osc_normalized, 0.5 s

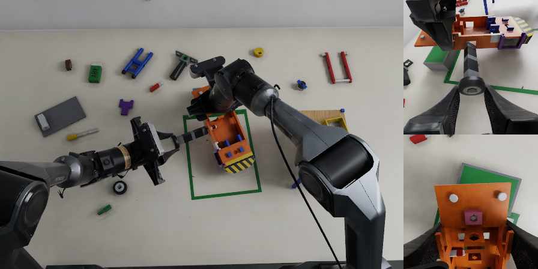R 416 -40 88, 24 13 -96, 38 -92 -3, 80. L 324 72 74, 46 -71 -54, -89 -35 -29, 35. Camera 3 3 850, 41 -1 -91, -2 -100 0

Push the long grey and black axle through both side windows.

[0.000, 0.001, -0.006, 0.000, 0.000, 0.000, 0.23, -0.040, 0.054, 0.013, -0.038, 0.082, -0.002, 1.00]
